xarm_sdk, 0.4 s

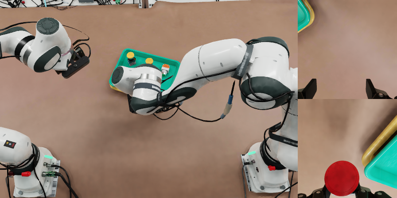R 238 -80 104, 4 -52 -85, 98 17 -6, 42. L 384 339 223, 19 9 -98, -63 78 -5, 79. Camera -242 -20 1168, 43 1 -90, -2 -100 -2
right.set_servo_cartesian([237.6, -80.3, 103.9, -176.2, 31.1, 101.5])
right.set_gripper_position(399)
left.set_servo_cartesian([383.9, 338.7, 222.8, -176.8, 11.9, -140.4])
left.set_gripper_position(761)

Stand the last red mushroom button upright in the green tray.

right.set_servo_cartesian([300.1, -73.0, 123.9, -173.5, -5.0, 108.7])
right.set_gripper_position(13)
left.set_servo_cartesian([383.7, 338.8, 222.8, -176.8, 11.9, -140.4])
left.set_gripper_position(767)
